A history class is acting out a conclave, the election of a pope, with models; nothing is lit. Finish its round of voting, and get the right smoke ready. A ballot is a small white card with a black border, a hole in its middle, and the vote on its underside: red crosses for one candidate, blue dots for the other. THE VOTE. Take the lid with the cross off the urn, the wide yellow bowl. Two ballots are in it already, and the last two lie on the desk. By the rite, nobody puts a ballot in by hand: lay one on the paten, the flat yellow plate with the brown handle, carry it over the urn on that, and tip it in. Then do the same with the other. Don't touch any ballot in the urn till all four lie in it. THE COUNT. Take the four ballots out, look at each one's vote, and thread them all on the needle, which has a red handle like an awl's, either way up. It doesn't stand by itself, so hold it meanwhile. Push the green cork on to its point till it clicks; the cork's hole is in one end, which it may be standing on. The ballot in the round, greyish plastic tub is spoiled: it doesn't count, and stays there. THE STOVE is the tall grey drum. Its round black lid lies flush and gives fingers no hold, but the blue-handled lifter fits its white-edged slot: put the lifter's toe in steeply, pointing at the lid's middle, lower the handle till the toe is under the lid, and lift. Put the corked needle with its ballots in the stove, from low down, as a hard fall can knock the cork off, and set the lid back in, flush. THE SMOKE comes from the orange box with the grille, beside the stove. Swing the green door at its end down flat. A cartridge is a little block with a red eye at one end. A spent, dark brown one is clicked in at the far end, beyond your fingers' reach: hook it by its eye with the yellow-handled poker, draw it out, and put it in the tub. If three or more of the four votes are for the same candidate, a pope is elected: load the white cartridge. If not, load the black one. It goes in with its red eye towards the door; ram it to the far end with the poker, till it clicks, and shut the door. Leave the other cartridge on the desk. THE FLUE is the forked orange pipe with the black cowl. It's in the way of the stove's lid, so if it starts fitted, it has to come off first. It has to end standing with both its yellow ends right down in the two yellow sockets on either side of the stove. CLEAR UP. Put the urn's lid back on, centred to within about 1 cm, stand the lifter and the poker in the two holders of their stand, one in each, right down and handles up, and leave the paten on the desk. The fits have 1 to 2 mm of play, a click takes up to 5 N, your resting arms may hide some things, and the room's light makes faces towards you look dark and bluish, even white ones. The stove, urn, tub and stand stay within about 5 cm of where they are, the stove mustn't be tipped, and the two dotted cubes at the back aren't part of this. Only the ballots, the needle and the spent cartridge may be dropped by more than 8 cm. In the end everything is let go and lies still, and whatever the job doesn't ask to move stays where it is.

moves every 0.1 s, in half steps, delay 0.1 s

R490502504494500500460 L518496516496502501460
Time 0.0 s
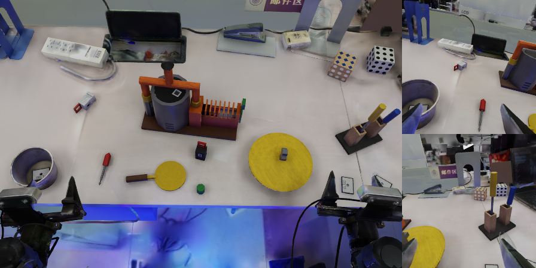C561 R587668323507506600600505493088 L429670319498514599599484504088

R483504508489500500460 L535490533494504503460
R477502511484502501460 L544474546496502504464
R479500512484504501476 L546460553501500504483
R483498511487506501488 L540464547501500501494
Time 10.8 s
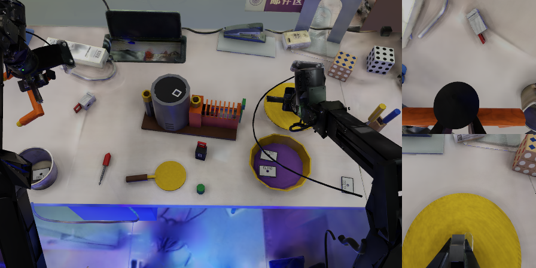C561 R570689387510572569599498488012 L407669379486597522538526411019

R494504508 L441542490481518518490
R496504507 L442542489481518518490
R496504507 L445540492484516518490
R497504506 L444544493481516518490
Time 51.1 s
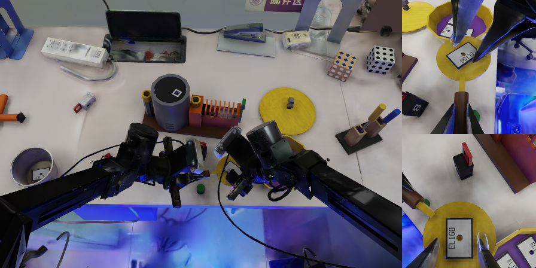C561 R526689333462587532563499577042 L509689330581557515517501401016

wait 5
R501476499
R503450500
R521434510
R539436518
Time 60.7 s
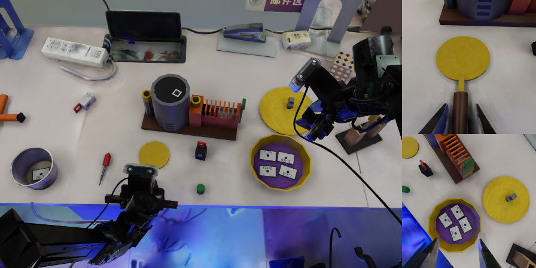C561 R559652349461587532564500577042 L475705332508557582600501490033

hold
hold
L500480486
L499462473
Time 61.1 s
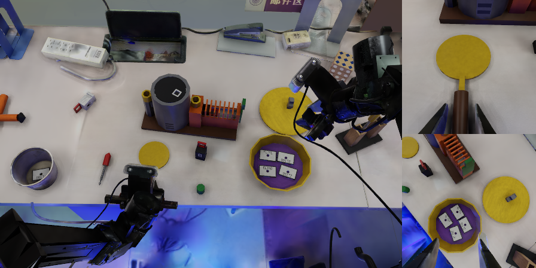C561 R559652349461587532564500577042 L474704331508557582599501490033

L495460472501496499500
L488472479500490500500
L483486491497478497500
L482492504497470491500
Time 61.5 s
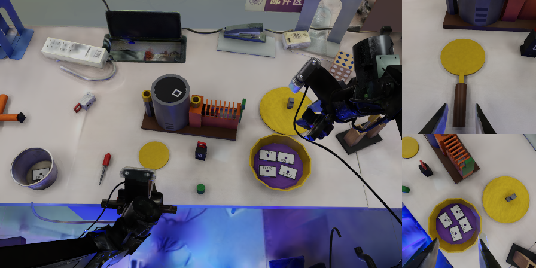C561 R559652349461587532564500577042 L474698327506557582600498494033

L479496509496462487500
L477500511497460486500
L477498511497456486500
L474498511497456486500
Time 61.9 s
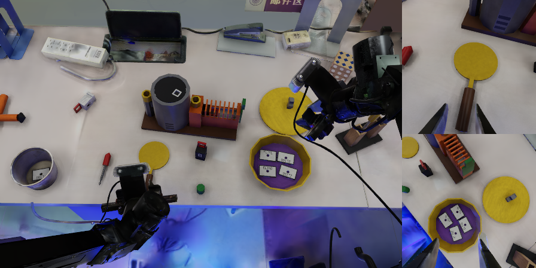C561 R559652349461587532564500577042 L472698329492560580598489517033

L474496511497456486500
L471498511496456487500
L473498509496456487500
L473498509497456489500
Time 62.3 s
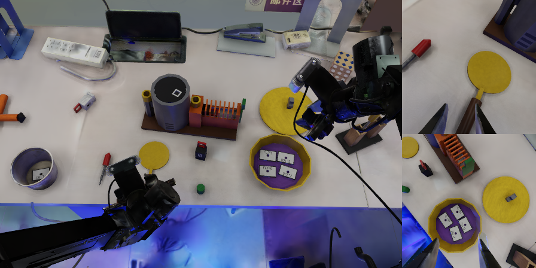C561 R559652349461587532564500577042 L469697331478563574589481542033

L472498508497456489500
L472496508499456487500
L472496508499456487500
L473498507497456489500
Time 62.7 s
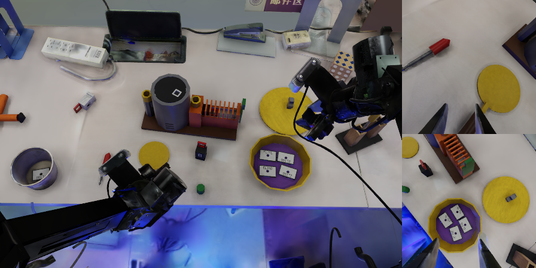C561 R559652349461587532564500577042 L465697333466568566572474564033

L473498507497458489500
L474500502495458489500
L476500504495458486500
L477500502495460486500
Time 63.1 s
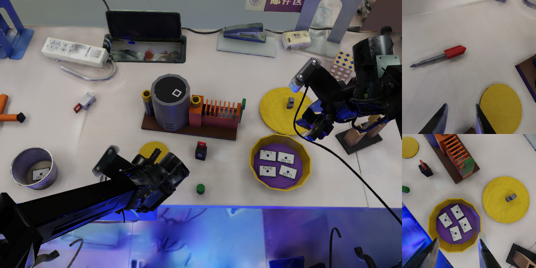C561 R559652349461587532564500577042 L462696336457572554550470581033

L477500502496460487500
L479500501495460489500
L477500500493458487500
L477498500493458487500
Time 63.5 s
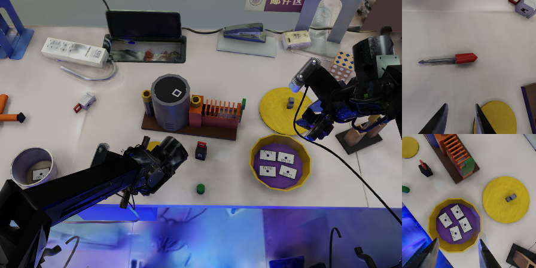C561 R559652349461587532564500577042 L459696337452578541525467591033

L477498500493460487500
L479498501493460487500
L479500501493460487500
L479500498493460487500
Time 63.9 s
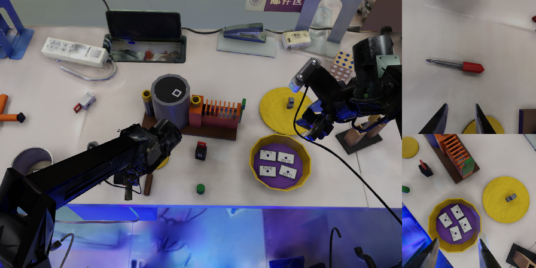C561 R559652349461587532564500577042 L456696339452583526497468595033

L480500497493460487500
L482498498493460487500
L482498498493460487500
L482498498492460486500
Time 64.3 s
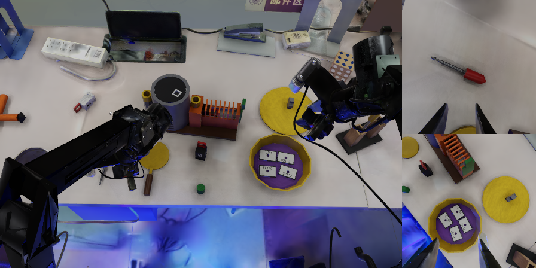C561 R559652349461587532564500577042 L453696341455589513470472591033

L482498495492460486500
L483498497492460486500
L485498495490460487500
L485498495490460487500
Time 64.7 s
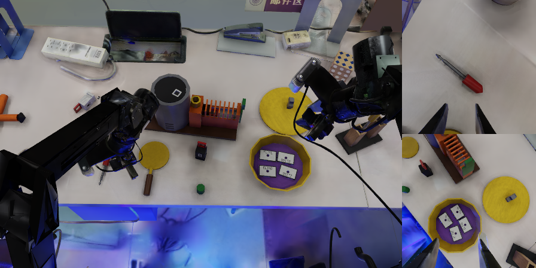C561 R559652349461587532564500577042 L451696343463593500446478581033

L485498495492460486500
L486498497492460486500
L486498497492460486500
L487498496492460486500
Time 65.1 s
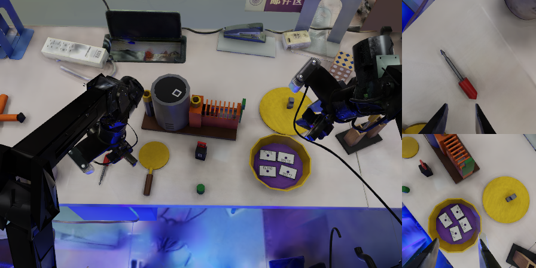C561 R559652349461587532564500577042 L448695344474596490425486565033

L487496496492460486500
L489496497492460486500
L493498493492474491500
L493498493492474491500
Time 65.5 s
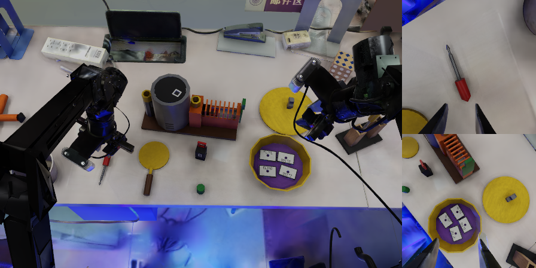C561 R559652349461587532564500577042 L446695346485597483411494546033

L492498494492470489500
L492498494493470487500
L492496494493474490500
L500496492493486493500
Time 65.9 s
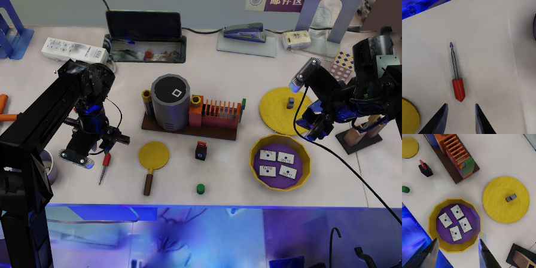C561 R559652349461587532564500577042 L444695346494598480405501531033

L503498492494494497500
L502498490
L502498490
L502498490
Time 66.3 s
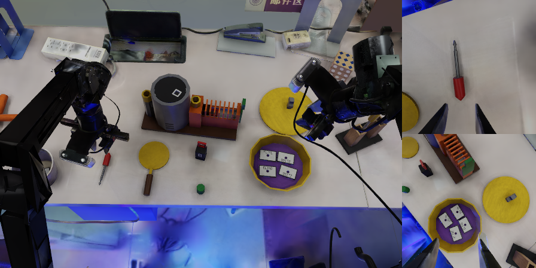C561 R559652349461587532564500577042 L444695347496598480404502528033

L500498489
L500498492
L501500496
hold
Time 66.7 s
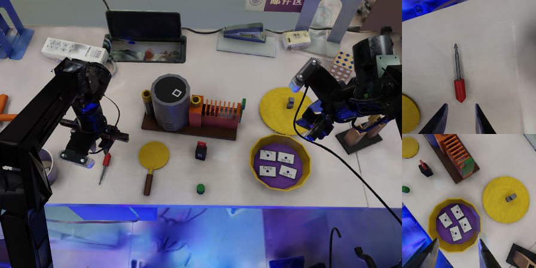C561 R559652349461587532564500577042 L444695346496597478404502528033

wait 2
L503516497492500500500
L507530496484502501500
L504528496486502503500
L504520496487502501500
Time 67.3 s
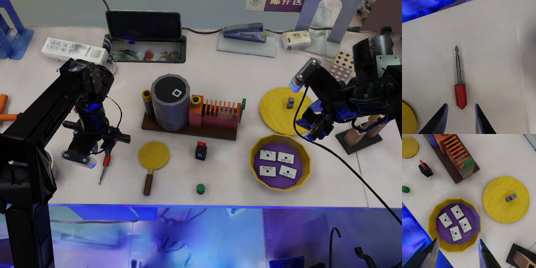C561 R559652349461587532564500577042 L445699345495596471404504528033

L501516499490500501500
L500520497490500501500
L500516497490500501500
L500512497493500501500
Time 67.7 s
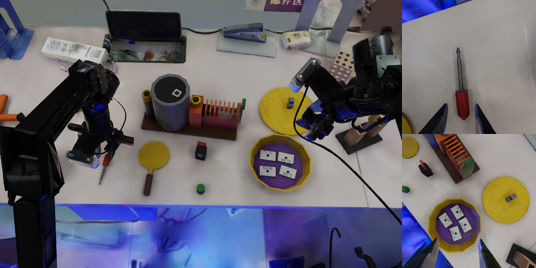C561 R559652349461587532564500577042 L446702345495594465404505528033

L500512497493500501500
L500514497491500503500
L500514497491500503500
L500508497493500501500
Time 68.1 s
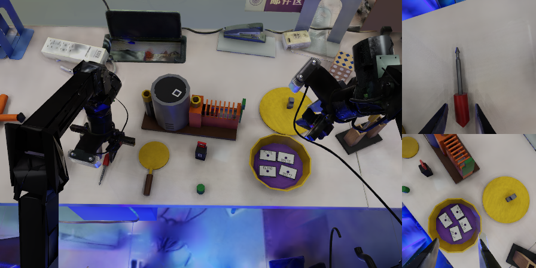C561 R559652349461587532564500577042 L446705345494592461404506528033

hold
hold
hold
hold
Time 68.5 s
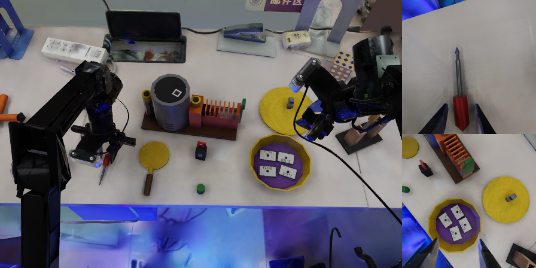C561 R559652349461587532564500577042 L446705345494591460404506528033

L499500499500500500467
L499500499500500500467
L500500500500500500480
L500500500500500500486
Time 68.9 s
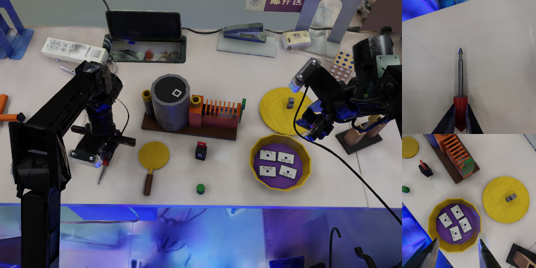C561 R559652349461587532564500577042 L446705344494591459404506528015

L500500500500500500486
L500500500500500500486
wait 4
R496516496499494493500 L499478501501500499490
R492534491495486486500 L497454503504502499490
R489554486492478480500 L504450501506508494490
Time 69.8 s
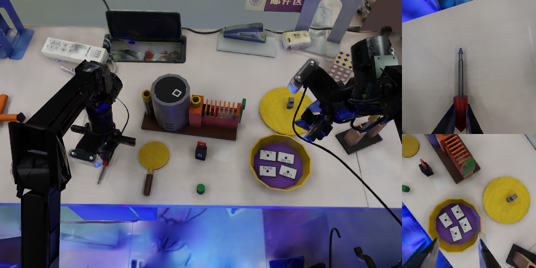C561 R558654348463588530561499580042 L446703345494591460404506528015

R489564480491474476500 L510456499507514490490
R489564480489474474500 L517472495512524486490
R490560484492476474500 L523480492515532480490
R492556486492478477500 L527484496519536479490
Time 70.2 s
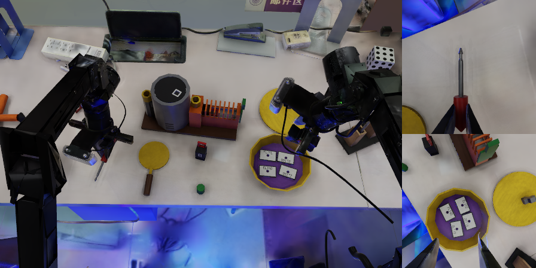C561 R555665344472594519547497588042 L448697343496594465409511539015

R492550486493478479500 L528488501522536479490
R493546487493480481500 L527488502523538478490
R496544487495482483500 L527488502524538479490
R497540489495484483500 L527486502523538481490
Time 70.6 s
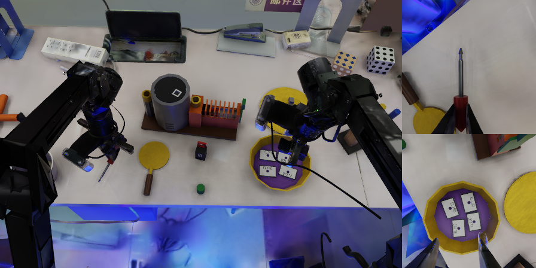C561 R552674342480597511534496594042 L453695341502597476421516560015

R496536490493484484500 L527486502524538482490
R496534490495484486500 L527488502524540482490
R497532489495486486500 L527488502526540484490
R499528490496488487500 L527488502526538484490
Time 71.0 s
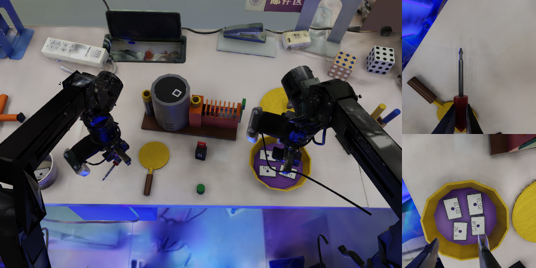C561 R551680340487599507525497597042 L457693340508599487439515578015

R500528492496488487500 L527486502526538484490
R500526492495490489500 L528486503527538485490
R500524492496490490500 L527486505529540486490
R500522492496492490500 L527486505529540486490
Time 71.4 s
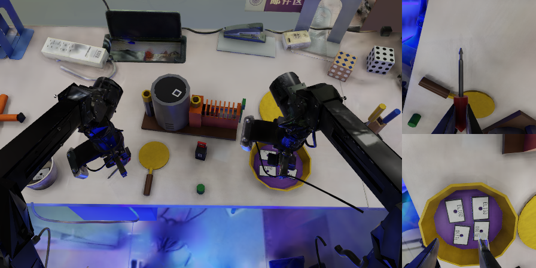C561 R550684339492600504518498598042 L462691338516599498460508591015

R500520492496492490500 L527486505529540486490
R500520492496492490500 L527486505530538488490
R503518492497492491500 L527486505531538489490
R504516493497492491500 L528484506530538491490
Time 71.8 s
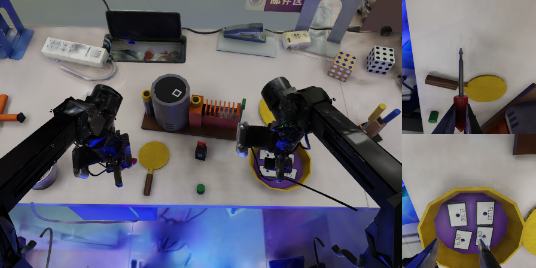C561 R549688338496600502513499599042 L466690336523597508482496598015

R504516493496494493500 L530484505530538491490
R502516493496494493500 L530486505533538491490
R502514493496494493500 L527486505533538491490
R504508493497496494500 L528484506534538492490
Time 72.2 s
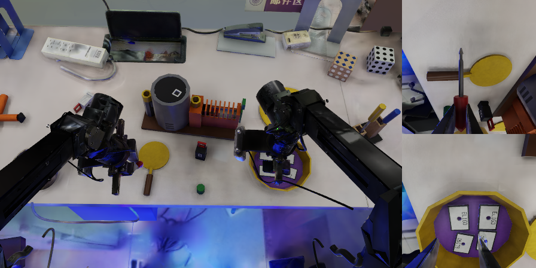C561 R548690338498600500510500600042 L470689334531594516504482598015

R506504494 L528482506534538492490
R507502496 L528482506535536494490
R507502496 L530482508537536492490
R507502496 L530482508538536494490
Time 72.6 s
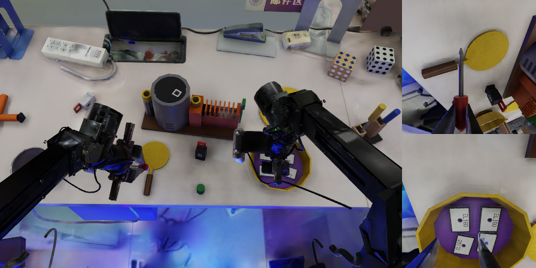C561 R548690338499600500509500600042 L474687333539589524524465590015

R507502496 L530482508538536494490
R506502494 L530482508537536495490
R504502496 L530480508538536494490
L528480506540536495490
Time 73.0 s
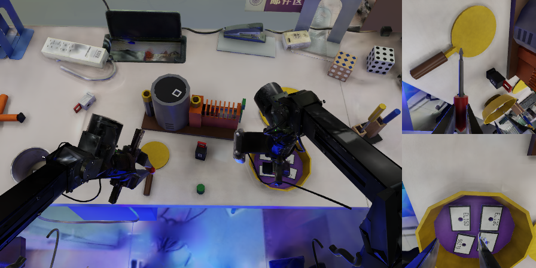C561 R549691337500600500509500600042 L479686331547583530541449575015

L530478505541534497490
L530478508541534497490
L531478506543534495490
L528478506543532495490
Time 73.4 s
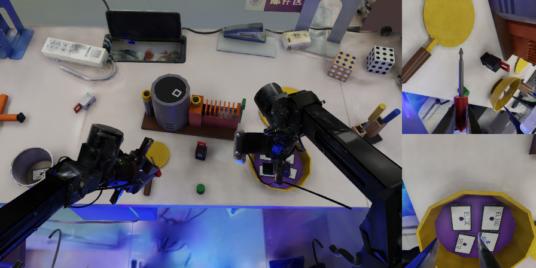C561 R549691337500600499509501600042 L483685330555576536554436554015

L528478506544532497490
L531476506544532497490
L531476506544532497490
L531474506545530495490
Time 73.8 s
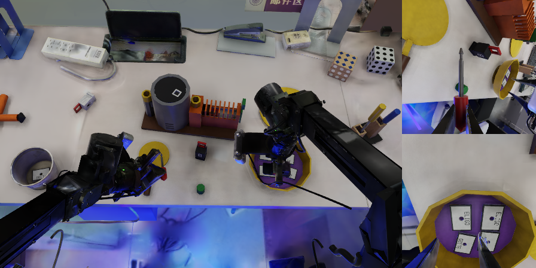C561 R549691337500600499509501600042 L487684328562568539562427529015

L530474505547530497490
L530474505547530497490
L530474505547530497490
L531474503548528495490
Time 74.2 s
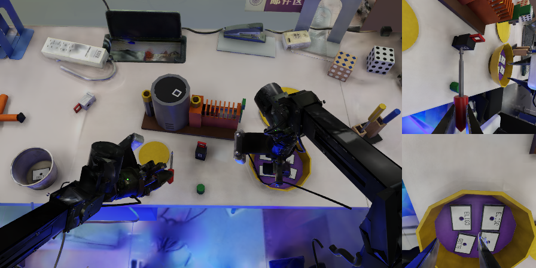C561 R549691337500600499509501600042 L491684327569559541564423501015

L530474502550528497490
L530474502550526497490
L528474503550526497490
L528474503550524497490
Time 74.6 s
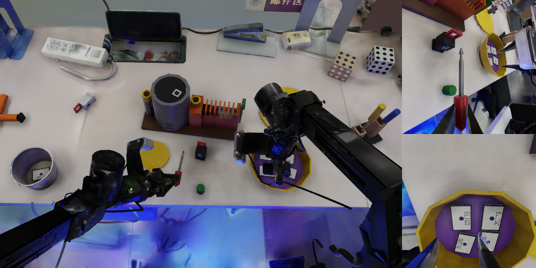C561 R549691337500600499509501600042 L495683325576549542562427473015

L530472502550524497490
L530472502552524497490
L528474501552524497490
L527474499552522497490
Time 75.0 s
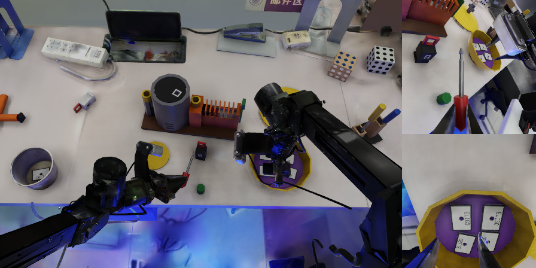C561 R549691337500600499509501600042 L499682324582539542557437447015

L527472499551522495490
L527472499552520494490
L528472498554520495490
L527472496554518495490
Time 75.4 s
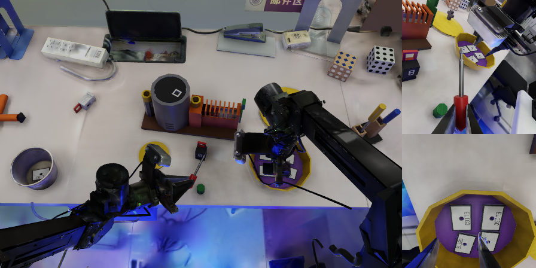C561 R549691337500600499509501600042 L504682323587529540549453427015

L527470496554518495490
L524472496555516494490
L521472496551516493490
L517474498538510494490
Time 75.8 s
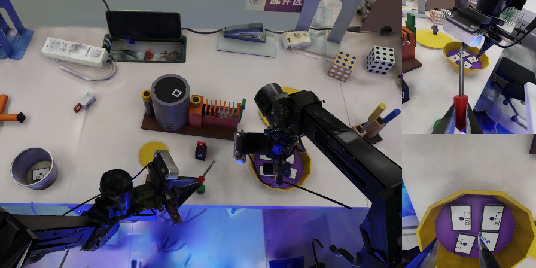C561 R549691337500600499509501600042 L508681322591519536540474412015

L516474496535510494490
L516476499538508494490
L514478497537508495490
L514476497535508494490
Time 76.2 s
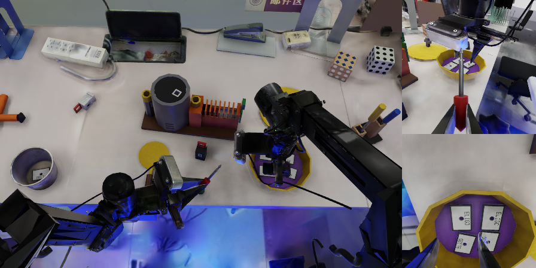C561 R549691337500600499509501600042 L510680321593513534535489407015

L514476497533508494490
L510478499524506493490
L504476501519502493490
L501478501513500493490
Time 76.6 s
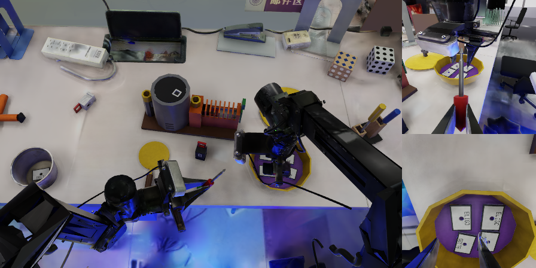C561 R549691337500600499509501600042 L512680320595509532532498405015

L501480501510500496490
L501482501509500495490
L501484501507500496490
L500486503507500496490
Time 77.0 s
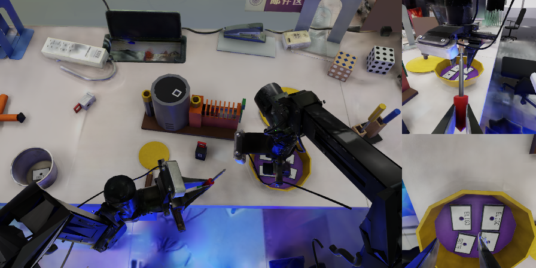C561 R549691337500600499509501600042 L512678320595507532532500405015

L501492501
L501494501
hold
hold
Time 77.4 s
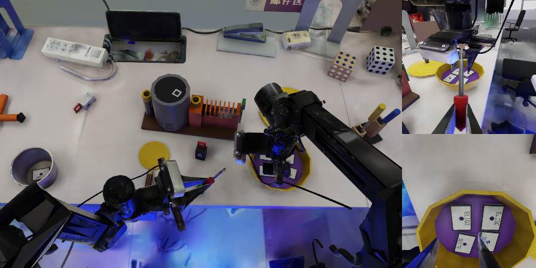C561 R549691337500600499509501600042 L512677321595505532532501405015

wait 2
R497518500500498500500
R497532500500496500500
R496530501
R496528504
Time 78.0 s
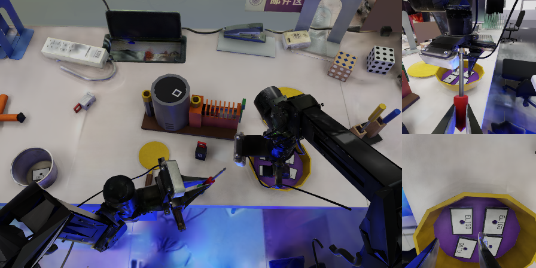C561 R549694337500600499508501600042 L512677321595505532532501405015

R496526504
R496526501
R497522500
R497516500
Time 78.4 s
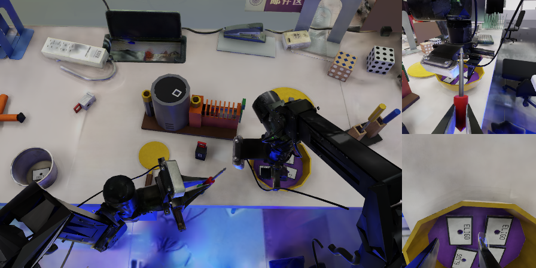C561 R549698337500600500508500600042 L512677321595505532532501405015

R499516501
R499518501
R499520501
R499516501
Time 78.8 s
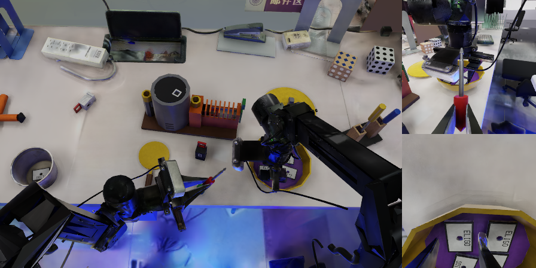C561 R549700337500600500508500600042 L512677321595505532532501405015

R499510501
R499506501
R499506499
R499506499
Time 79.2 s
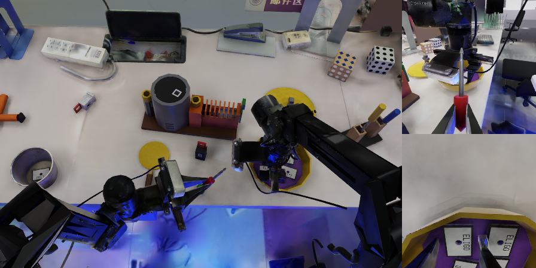C561 R549701337500600500507500600042 L512677321595505532532501405015

R499504499
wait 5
R499502501500498500494
R499502501500498500494
R499502499499498501487
R499502496499500501487
R499502496497500500487
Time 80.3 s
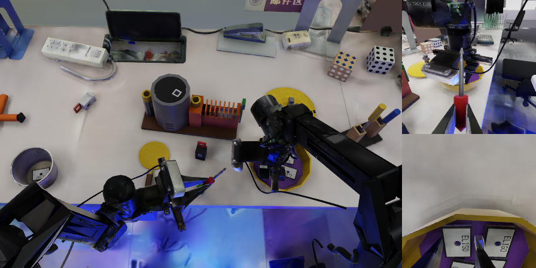C561 R548701338500600501507499600030 L512677321595505532532501405015

R500502494497500500487
R500502494497500500494
R500502494497500500494
R500502494497500500494
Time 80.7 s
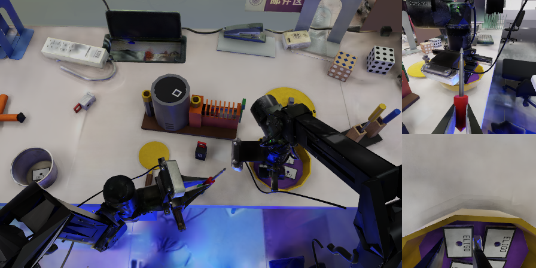C561 R548701338500600501507499600029 L512677321595505532532501405015

R500502494497500500504
R500502494
R499502496
R500502497
R500502497
R499502496
R499502496
R499502496
R500500494
R500502494
R499502496
R499502496
R500480494
R500458494
R493436496498500507500
R489420503503500511500
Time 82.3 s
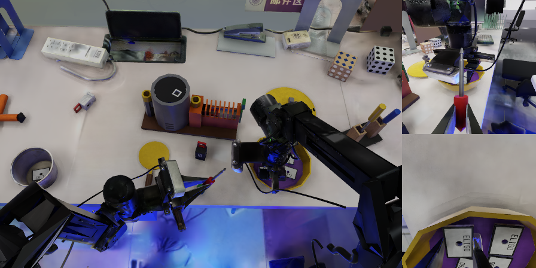C561 R548697336500600496506504600029 L512677321595505532532501405015

R475410497500498523500
R463408488495496530500
R452408482494496537500
R447410476494496539500
